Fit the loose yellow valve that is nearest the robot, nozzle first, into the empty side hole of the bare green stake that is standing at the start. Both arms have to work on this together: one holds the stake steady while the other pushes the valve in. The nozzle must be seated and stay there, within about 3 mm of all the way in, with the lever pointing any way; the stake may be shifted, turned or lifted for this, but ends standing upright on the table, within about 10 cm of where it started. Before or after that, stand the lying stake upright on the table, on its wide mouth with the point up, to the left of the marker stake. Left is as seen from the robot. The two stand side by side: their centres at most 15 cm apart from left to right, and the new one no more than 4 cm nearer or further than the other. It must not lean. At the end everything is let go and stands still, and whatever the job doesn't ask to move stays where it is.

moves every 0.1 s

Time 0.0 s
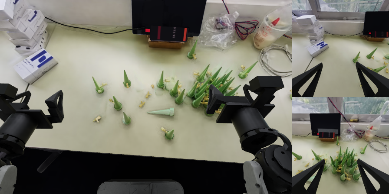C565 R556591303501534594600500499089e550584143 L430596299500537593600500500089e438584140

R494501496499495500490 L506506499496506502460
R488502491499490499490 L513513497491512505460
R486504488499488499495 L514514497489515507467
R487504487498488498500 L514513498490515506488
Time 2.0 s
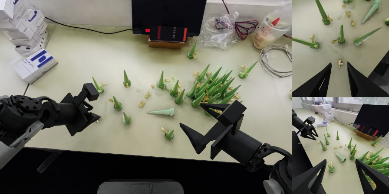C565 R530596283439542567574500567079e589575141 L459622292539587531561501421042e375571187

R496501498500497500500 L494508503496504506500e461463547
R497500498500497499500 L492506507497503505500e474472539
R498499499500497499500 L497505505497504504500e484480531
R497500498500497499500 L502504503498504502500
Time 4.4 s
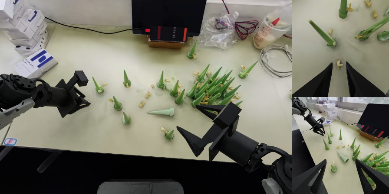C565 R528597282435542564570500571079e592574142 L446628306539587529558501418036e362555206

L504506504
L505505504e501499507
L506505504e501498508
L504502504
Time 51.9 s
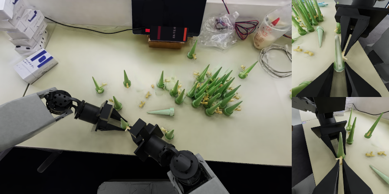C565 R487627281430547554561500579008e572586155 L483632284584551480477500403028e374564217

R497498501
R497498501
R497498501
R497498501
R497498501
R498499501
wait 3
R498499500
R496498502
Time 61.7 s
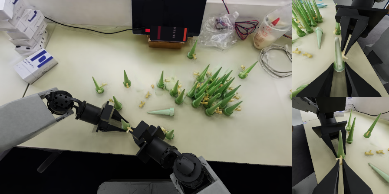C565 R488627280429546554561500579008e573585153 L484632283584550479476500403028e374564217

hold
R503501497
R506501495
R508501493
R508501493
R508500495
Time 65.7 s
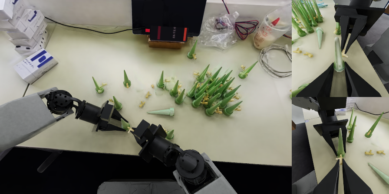C565 R489627280428547551558500582008e576585155 L484632284584550480476501403028e374564217

R499499501
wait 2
R500498501
R500497501
R500497501
R500497501
R500498501
R500498501
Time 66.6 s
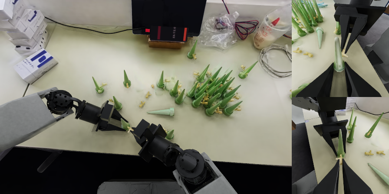C565 R489627280428547551558500582008e576585155 L484632284584550480476501403028e374564217

R499498502
R498499502
R498499502
R499499501
R499499501
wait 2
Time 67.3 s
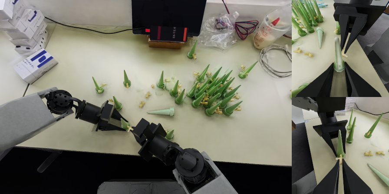C565 R489627280428548551558500582008e575585156 L484632284584550480477501403028e374564217

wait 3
R499500500
R499500499
R498500499
R498500499
R497500499
R497500499
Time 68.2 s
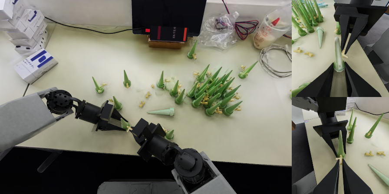C565 R488627280428548551558500581008e575586156 L484632284584550480477501403028e374564217

R498500499
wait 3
R497501502
R495501504
R495500504
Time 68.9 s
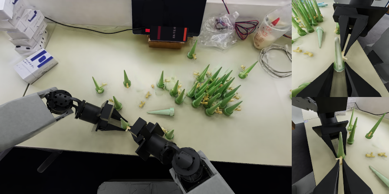C565 R487627281428548551558500582008e574586157 L483632284584551480477501403028e374564217

R494499504
R494500504
R493499505
R492498505 L502500498
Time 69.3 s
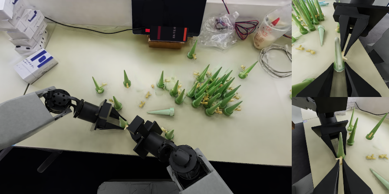C565 R485627282429548551558500581008e573587158 L482632285584552482478501402028e373563217

R494498503 L503500497
R495498502 L503500496
R496498501 L503500495
R496498501 L504500496
R496497501 L503500496
R496497501 L503500496
R496498501 L503500496
R496498501 L503500496
R496497501 L503500496
R496498501 L503500496
R496498501 L503500496
R496498500 L503500496
R496498501 L503500496
R499498498 L503500496
R501498497 L503500496
R502499496 L503500496
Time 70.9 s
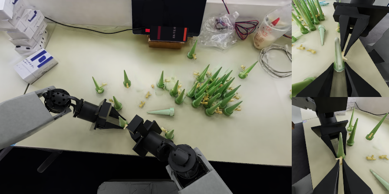C565 R485627283429548551558500581008e572587158 L482632286584552482478501402028e373563217

R504500495 L503499496
R505500495 L502500498
R504500497
R502501498
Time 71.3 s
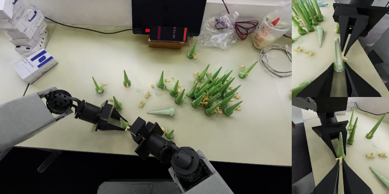C565 R486627281428548551558500581008e573586157 L483632284584551480477501403028e374564217

R501501499500499501537 L498500502
R502500499500499501537 L498500502
R504500498500500500528 L498500503
R504501496500500500508 L497500506
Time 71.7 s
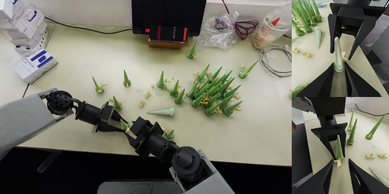C565 R486626281428547551558500582042e573586157 L484632283584550479476500403028e374564217

R504502496 L497500505
R504503498 L497500504
R503502499 L497501503
R503502499 L497501502
R503502500
R503502500
R502501499
hold
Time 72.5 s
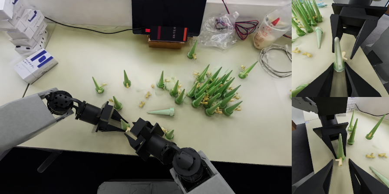C565 R487627281427547551557500582042e574586156 L484632283584550479476500403028e374564217

hold
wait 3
R511494491 L500500500500500500508
R522489483500502500500
R519492484
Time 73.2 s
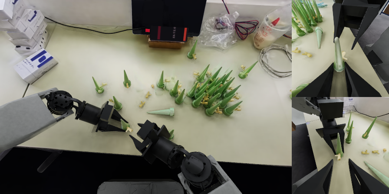C565 R492623278428546552559500581042e577584152 L484632283584550479476500403028e374564217

R514490482499504500500 L500500500500500500514
R514480483500507500500
R517470482501509501500 L500500500500500500496
R509484484499505501500 L500500500500500500491
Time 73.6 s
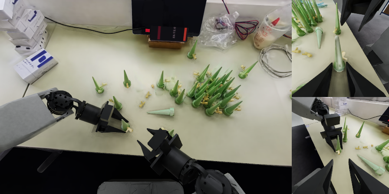C565 R499615272433545559566499575042e580578142 L484632283584550479476500403032e374564217

R511486486499504501500 L500500500500500500507
R520481490500505500500 L500500500500500500512
R524471490501506500500 L500500499500500500507
R513484489
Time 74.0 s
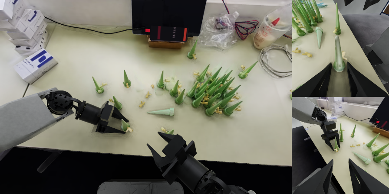C565 R506607269437545563571499571042e582574134 L484632283584550480476500403041e373563217

R513486489499502500500 L491496502
R519481490499503500500 L482492503
R526474490500503500500 L475490504501500501500
R514484490 L481493503
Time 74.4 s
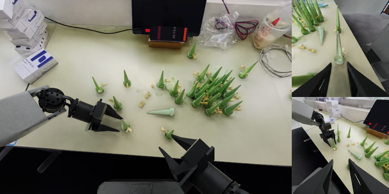C565 R513600266439544566573500568042e584569129 L479630284584551480477501403041e371561216

R504496494 L486483500505503500500
R498502498 L488470499509505499500
L488464498511507499500
Re506499503 L489468503514508500500
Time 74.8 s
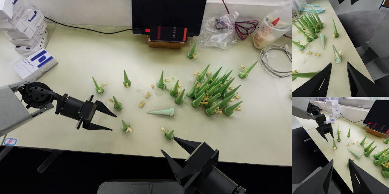C565 R515599264439545566573500568042e586567127 L475620283583552480471510405041e365556215

Re507499503 L494473505517509500500
L502478504517510499500
L508480503517511499500
L510483504517511500500
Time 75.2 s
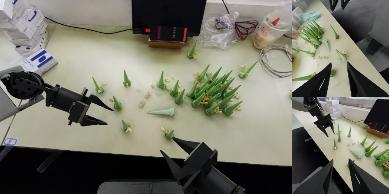C565 R514599264439545565573500569042e587567128 L473612286580557482458532415041e362552216

L511484504517511499500e504503504
L512486505517511499500e506505504
L515488503516511499500
L516491500515512499500
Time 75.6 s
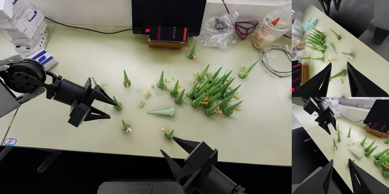C565 R514599265439545565573500568042e587567128 L477606289577562485446550432041e363552218

Re508498503 L516491502516513499500
Re509498503 L515491505516513500506
L516491505516512500506
L517492505516512499500
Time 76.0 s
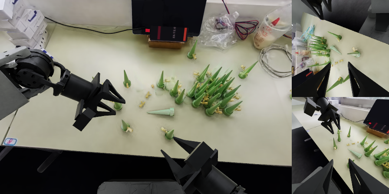C565 R514599264439545565573500568042e589567129 L483603291574566487435564459046e366554222

L517494503515513499500
L517496502515513500500
L517496503515513500500
L517496503515514500500
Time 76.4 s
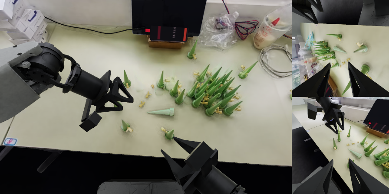C565 R514599264439545565573500568042e589567129 L488602293571570488429569486046e370556225

Re507498502 L518498503515514500500
Re508498503 L518499503515513500500
L518499502514513500500e507496517
L518500502514514500500e505491521
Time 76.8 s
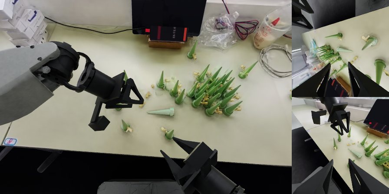C565 R514599264439545565573500568042e591567129 L495603293568572489429569514046e374557230

L515499506515514501500
L515497511516513501500
L518499505514514501500e509491522
L519503500513515502500e507486526
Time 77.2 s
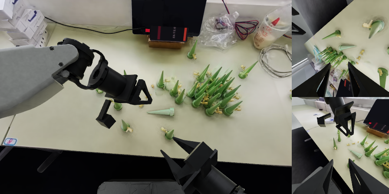C565 R514599264439545565573500568042e591566130 L501604294565575491434562541046e377556237

Re508498503 L517503504515515502500e507484527
Re509498503 L516498513516514502500
L517498510514514501500
L518504504513515502500e510482528
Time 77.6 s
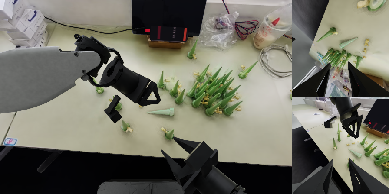C565 R514599264439545565573500568042e593566130 L507604298562578495442551564046e380552244

L517507500513515502500e508476531
L516507503515516502500e509473532
L515502512518516502500
L516501512516516501500
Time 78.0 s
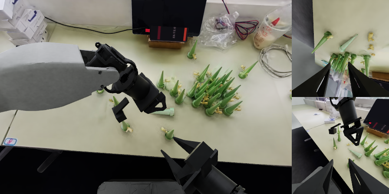C565 R514599264439545565573500568042e593566131 L513609297558581496459533585046e384543255

Re507498503 L516505506513515501500e515481525
Re508498503 L512512501512515503500e515484522
L511511502513516503500
L512509507514515502500
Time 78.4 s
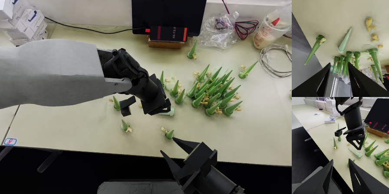C565 R514599264439545565573501568042e595566131 L517614297554584498478516596046e389538263

L511511504512515502500
L508506502507509501500
L507505501504506501500
L507506501504505500500
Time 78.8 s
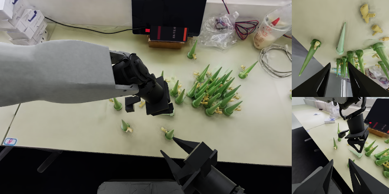C565 R514599264439545565573501568042e595566131 L520617297553585499490507599046e393536267

Re507498503 L505509503504505501500e508503503
Re508497504 L506507500503504501500
L506507498503504501500
L506507498502504500500
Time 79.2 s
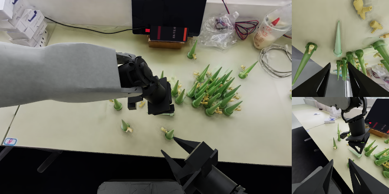C565 R515599264439546565573500568042e597565132 L522620298551586501496501600046e396537268

L505508499502504500500
L503506500502503501500
L502502501
L502499500
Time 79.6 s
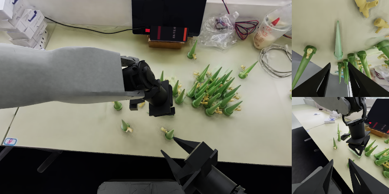C565 R514599264439545565573500568042e597565132 L523623298551586500500500600046e398537269

hold
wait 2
L501508499
L501514498
L501516497
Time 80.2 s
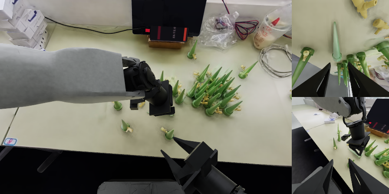C565 R514599264439545565573500568042e597565132 L523625299551586501500499600046e399537269

L501515495
L501512496500501500500
L501508497
L501507498
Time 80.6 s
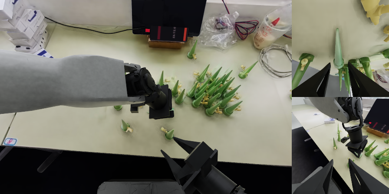C565 R514599264439545565573500568042e597565132 L523629298550586500501499600046e400539268

L501508499
L501510499
L501509498
L501505498500500499460
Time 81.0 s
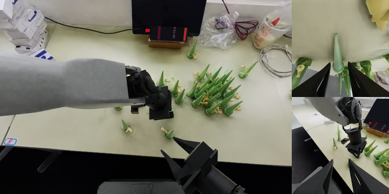C565 R514599264439545565573500568042e597565132 L523632298551586500501499600039e401540268

L501502498500500499460
L500501499500500500468
L499501499500500500474
L499501499500500500474
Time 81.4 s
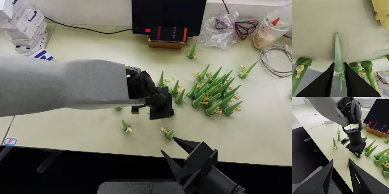C565 R514599264439545565573500568042e597565132 L524632298551586500501499600027e401541268

L499501499500500500474
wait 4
L498479499498497499490
L496457499496494499490
L491450501493488497490
L487456508492484496490
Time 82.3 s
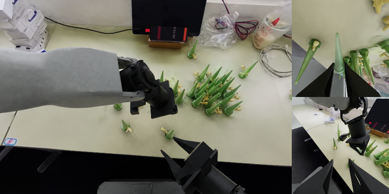C565 R514599264439545565573500568042e597565132 L524616297554584501490506599027e395539266

L483471506490483497490
L481483499488484498490
L484489497488485497490
L487489500488485496490
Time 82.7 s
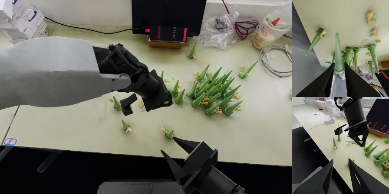C565 R514599264439545565573500568042e597565132 L518608299558581501468521592027e387541259

L486490505488484496490
L486492505488484496490
L485495503488485497490e486494493
L486496502488485497490e486489497
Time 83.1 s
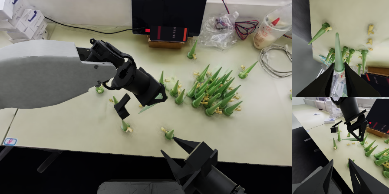C565 R514599264439545565573500568042e597565132 L513607299562579501450539578027e382543254

L487492507489485496490
L488486515490484495490
L487492511489485495490
L486498505488485496490e488495493
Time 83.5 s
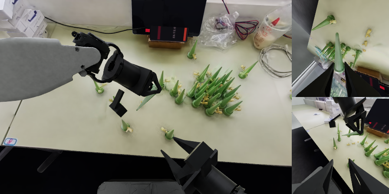C565 R514599264439545565573500568042e597565132 L509601304567575504440551561027e378542251

L486500503487485496490e488494494
L485495508488485496490
L486489515489485495490
L485493512488485495490
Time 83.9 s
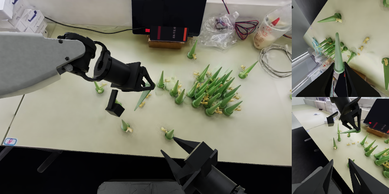C565 R514599264439545565573500568042e597565132 L504600306571570505433565534027e374541248

L485498508488486496490
L483500507487486496490
L483498509487486496490
L482496512487485495490
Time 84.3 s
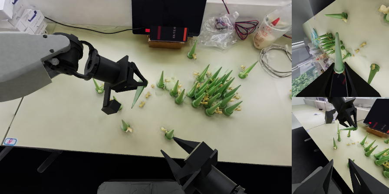C565 R514599264439545565573500568042e597565132 L498600308574567506433574508027e370541244

L482497512487486495490
L481498512486487495490
L480500511486487496490
L480500512486487495490
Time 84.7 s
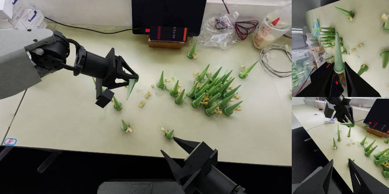C565 R514599264439545565573500568042e597565132 L491599312578563507439577481027e367540241

L480498512486487495490
L479498513486487495490
L480498512486487495490
L480499513487487495490
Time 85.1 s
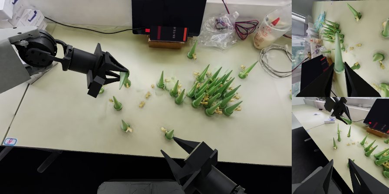C565 R514599264439545565573500568042e597565132 L485598316581559508449575458027e365540238

L479500512486487495490
L479500512486487495490
L478500513486488495490
L478499513486488495490
